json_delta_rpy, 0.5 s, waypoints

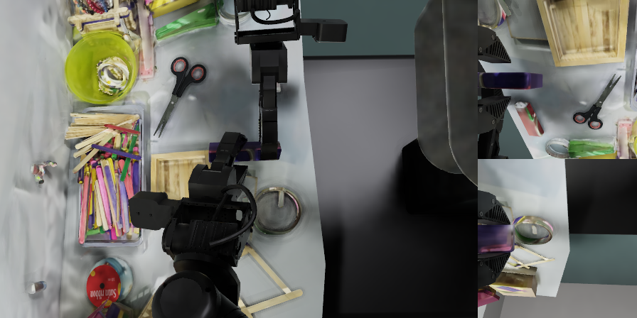R 156 -22 99, -2 82 -58, -2 58 82, 37. L 205 -8 106, -24 -56 -79, 3 -82 57, 45. Camera 205 163 946, 0 -19 -98, -100 0 0

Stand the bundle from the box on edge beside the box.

{"right": {"position": {"x": 0.1, "y": -0.2, "z": -0.1}, "rotation": {"roll": 0.1, "pitch": 0.0, "yaw": 0.0}, "grip": 0.00}, "left": {"position": {"x": 1.1, "y": -2.1, "z": -1.3}, "rotation": {"roll": -0.5, "pitch": -0.4, "yaw": 0.0}, "grip": 0.00}}
